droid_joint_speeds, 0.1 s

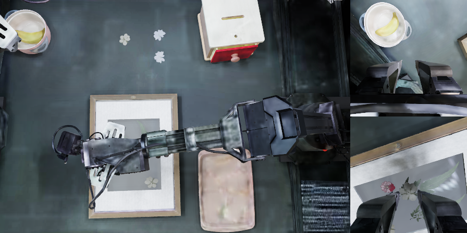R joints 7 42 -32 0 81 24, -72 63 51, 0 -3 -100, 96 -29 1, 27. L joints 49 -18 32 0 75 -7, 187 303 167, 1 -1 -100, -57 -82 0, 24. Camera -79 -55 810, 14 -4 -99, -1 -100 4

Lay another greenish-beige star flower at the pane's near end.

[0.18, 0.05, -0.11, -0.01, 0.03, 0.10, 0.60, 0.00, 0.00, 0.00, 0.00, 0.00, 0.00, 0.62]
